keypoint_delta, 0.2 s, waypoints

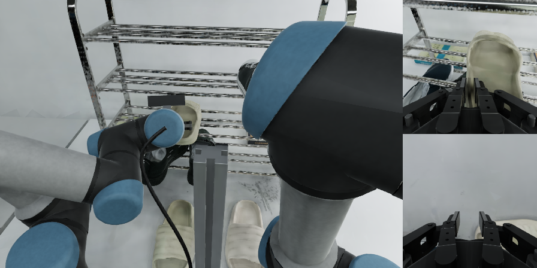R 417 509 551, -1 100 -1, -12 -1 -99, 30. L -95 436 676, -8 53 84, 100 1 9, 11. Camera 693, 0 57 82, 100 0 0

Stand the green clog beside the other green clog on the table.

R500500500500500500500500500 L497500486490500500511500502
